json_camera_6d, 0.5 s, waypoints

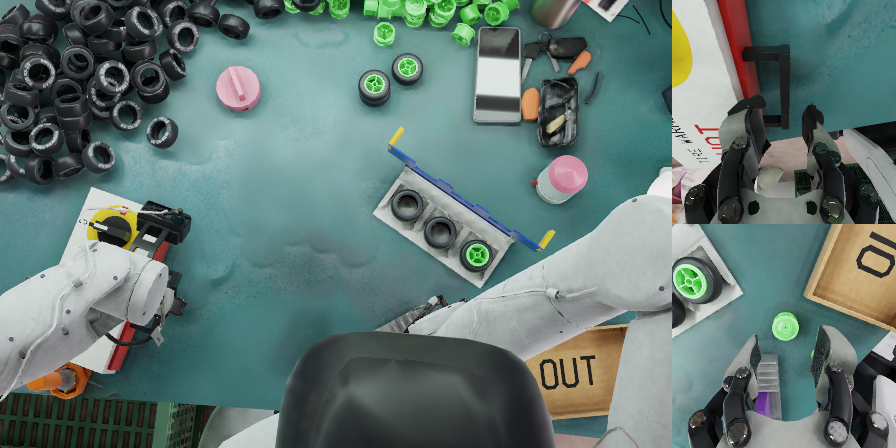R 213 156 1217, 31 1 95, 44 88 -16, 53. L -256 111 1213, 0 17 99, 94 33 -5, 33. Camera 1299, 0 -17 -99
{"right": {"position": [0.213, 0.156, 1.217], "rotation": [0.842, -0.466, -0.272, 0.440, 0.884, -0.156], "gripper": 0.053}, "left": {"position": [-0.256, 0.111, 1.213], "rotation": [0.332, -0.929, 0.162, 0.943, 0.328, -0.055], "gripper": 0.033}}

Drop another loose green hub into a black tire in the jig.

{"right": {"position": [0.208, 0.164, 1.262], "rotation": [0.842, -0.467, -0.271, 0.441, 0.884, -0.152], "gripper": 0.053}, "left": {"position": [-0.256, 0.111, 1.213], "rotation": [0.333, -0.929, 0.162, 0.943, 0.328, -0.055], "gripper": 0.034}}
